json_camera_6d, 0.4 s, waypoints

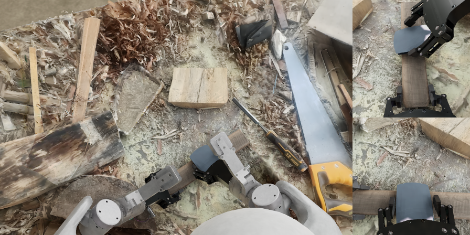R 82 110 1135, -46 -30 84, 78 -59 21, 68. L -12 171 1138, 59 -19 78, 56 80 -23, 47. Camera 1164, 0 -27 -96
{"right": {"position": [0.082, 0.110, 1.135], "rotation": [-0.428, -0.749, -0.506, 0.779, -0.590, 0.213], "gripper": 0.068}, "left": {"position": [-0.012, 0.171, 1.138], "rotation": [0.584, -0.570, -0.578, 0.555, 0.800, -0.227], "gripper": 0.047}}

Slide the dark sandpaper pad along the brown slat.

{"right": {"position": [0.082, 0.110, 1.133], "rotation": [-0.402, -0.769, -0.497, 0.776, -0.575, 0.261], "gripper": 0.068}, "left": {"position": [-0.013, 0.172, 1.140], "rotation": [0.588, -0.573, -0.571, 0.557, 0.799, -0.227], "gripper": 0.004}}
